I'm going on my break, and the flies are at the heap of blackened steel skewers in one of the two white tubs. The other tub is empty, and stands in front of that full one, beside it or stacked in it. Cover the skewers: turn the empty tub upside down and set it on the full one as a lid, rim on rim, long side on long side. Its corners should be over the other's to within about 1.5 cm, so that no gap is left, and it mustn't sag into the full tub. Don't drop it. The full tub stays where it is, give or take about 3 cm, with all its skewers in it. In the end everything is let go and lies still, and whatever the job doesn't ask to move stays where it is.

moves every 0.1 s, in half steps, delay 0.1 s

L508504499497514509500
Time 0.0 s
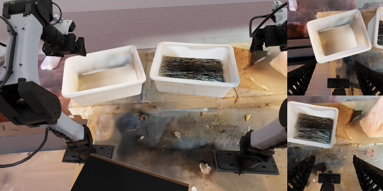C550 R596595376502587549600501495094 L422598388504587549600499492094

L518508499495528517500
L526514497494540525492
L528518495491544530492
L521520494491546532491
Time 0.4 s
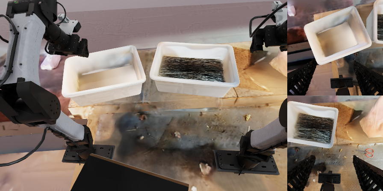C550 R596595376502587549600501495094 L426598389506588548598505479089

L519524493490546534495
L519528491488546535493
L519528491488548535495
L516530489488548535493
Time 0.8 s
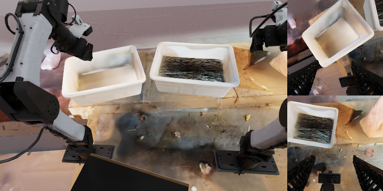C550 R596595376502587549600501495094 L430600389504589545588518457079

L516532489488548535495
L516536489490548534493
L517536491490548534500
L517540493492548534494
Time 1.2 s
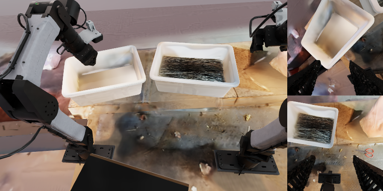C550 R596595376502587549600501495094 L434605388501592540572527436070

L518536499496548533500
L518546501498548533493
L519548503500548533495
L514560502501546530494
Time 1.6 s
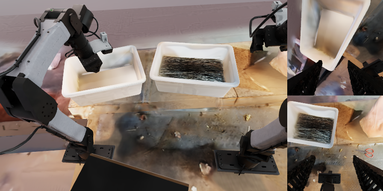C550 R596595376502587549600501495094 L438613387497594534550531419062

L513562502504542526500
L506554501508534521500
L505540503511524514500
L501528506514516508500
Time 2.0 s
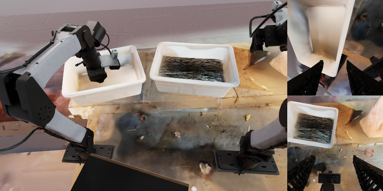C550 R596595376502587549600501495094 L441626386493595531528531409058

L499524504513510506500
L498518502511508504500
L498512502509506505500
L500506502509506503500
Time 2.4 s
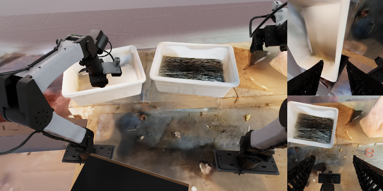C550 R596595376502587549600501495094 L441633385492594533523534409058

L500506500509504503500
L498504498509504503500
L498504498507504503500
L498506498507504503500
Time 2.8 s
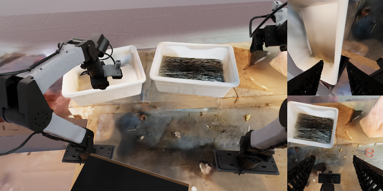C550 R596595376502587549600501495094 L441635385492594533522534409058

L498500498507504503500
L498496498507504503500
L498490500507502503500
L498488498507502503500
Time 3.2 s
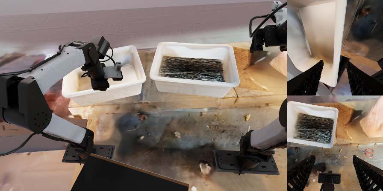C550 R596595376502587549600501495094 L441637385492594534521535409058

L498490498507502503500
L497490496505502503500
L498492498
L498496498
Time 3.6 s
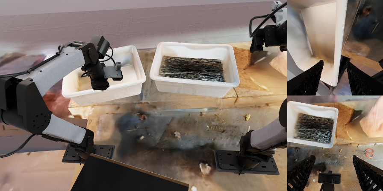C550 R596595376502587549600501495094 L441636385492593536520537409058

hold
hold
hold
L498522502494500499500
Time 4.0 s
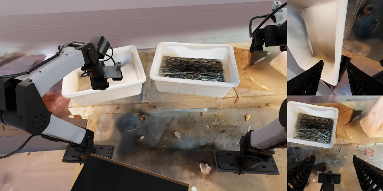C550 R596595376502587549600501495094 L441636385491593536519537409058

L499546504487500496500
L497564509483500495500
L500570512483498495500
L503562516484498493500
L508542513488500492500
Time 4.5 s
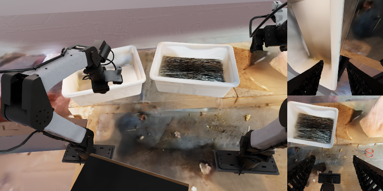C550 R596595376502587549600501495094 L439643385490595531519532407058

L506534511490500492478
L505534507490500492478
L505538505488498492489
L505540503486498492500
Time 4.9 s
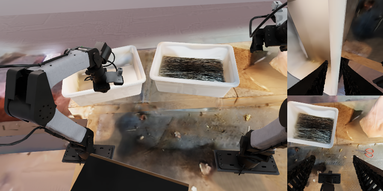C550 R596595376502587549600501495094 L440646387491595529518530407036

L505538503486498492500
L503536504488498492500
L503536504488498492500
L504532501488498492500
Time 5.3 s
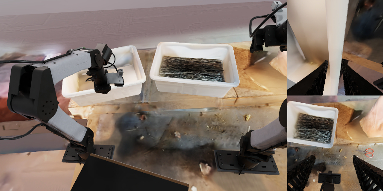C550 R596595376502587549600501495094 L440650388491596527519528406036

L504526499490498492465
L504522497491498493465
L503520495491498493486
L502518502493498495488
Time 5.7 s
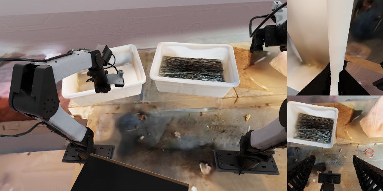C550 R596595376502587549600501495094 L440651387492597525519526405013

L502518502493498495488
L502518502495498495488
L502516502495498495490
L502518502493498495490
L502518502493498495490
L502516502495498495490
L502518502493498495490
L502518502495498495490
L502518502495498495490
L502518502493498495490
L502518502493498495490
L502518502495498495490
L502516502495498495490
L502518502493498495490
L502516502495498495490
L502490502502498498490
L502464502510498498490
L502438502518498501490
L502414500525498502490
L501390508535498502490
